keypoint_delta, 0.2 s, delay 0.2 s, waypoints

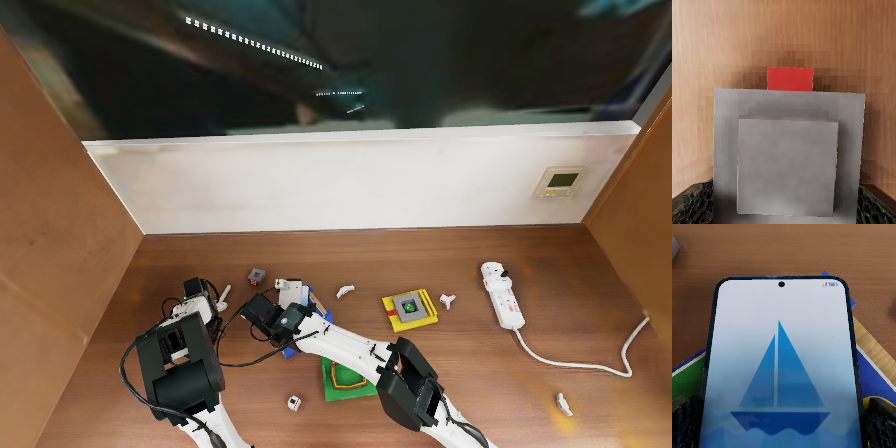R -137 787 435, -1 71 70, 100 0 1, 76. L -393 864 371, -34 94 2, 7 1 100, 60. Camera 882, -2 72 69, 100 3 0

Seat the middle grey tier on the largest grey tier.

R508449497504490505477498505 L508435507497499490498500513
